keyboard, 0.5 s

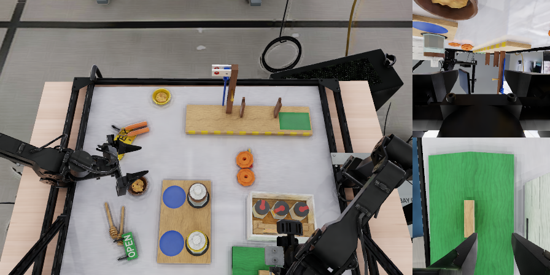R 195 874 59, -26 97 2, 5 -1 100, 29. L -191 897 344, 90 31 31, -34 6 94, 80. Camera 1000, 1 90 43, 100 -1 0

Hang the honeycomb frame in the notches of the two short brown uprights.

R> d28 r7 w66
